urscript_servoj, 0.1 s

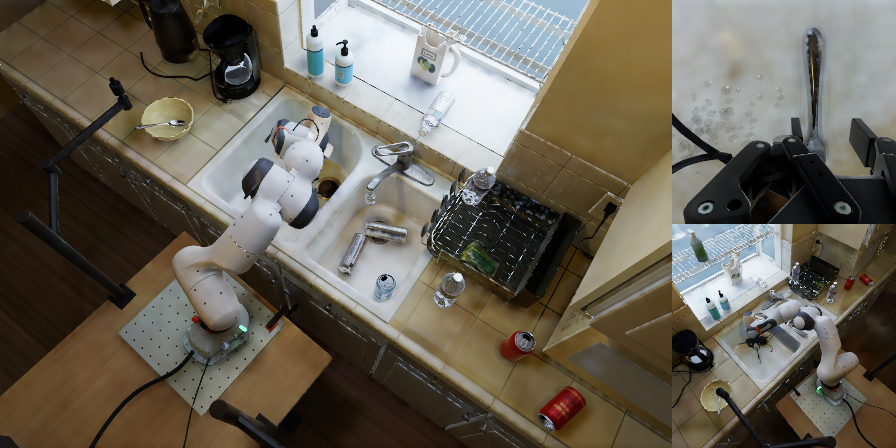R joints -14 50 35 -95 -19 124 51, 579 208 -171, -27 14 -95, 43 90 1, 44. Camera -113 -530 1410, 35 28 -89, 64 -77 1
servoj([-0.2518, 0.8723, 0.6137, -1.6662, -0.3239, 2.1688, 0.8961])
rq_move(127)

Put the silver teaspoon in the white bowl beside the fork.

servoj([-0.2531, 0.8977, 0.6014, -1.6625, -0.3526, 2.1781, 0.8860])
rq_move(129)
